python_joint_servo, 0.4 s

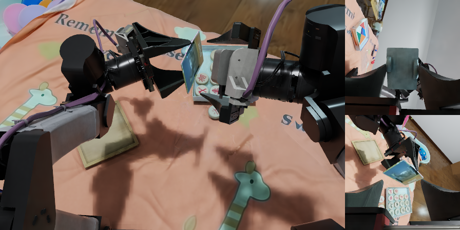R joints 12 61 50 -14 -55 -58, 278 -18 291, 34 91 -24, 80 -14 59, 86. L joints -3 89 35 52 63 -108, 323 23 259, 41 -91 -1, 31 13 94, 69. Camera -3 3 718, 42 8 -91, 3 -100 -8
right.servo_j([0.218, 1.060, 0.867, -0.247, -0.952, -1.012])
right.gripper.move(0.086)
left.servo_j([-0.049, 1.557, 0.616, 0.912, 1.101, -1.886])
left.gripper.move(0.069)

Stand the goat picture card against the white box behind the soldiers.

right.servo_j([0.374, 0.931, 0.686, -0.112, -0.703, -1.579])
right.gripper.move(0.087)
left.gripper.move(0.062)
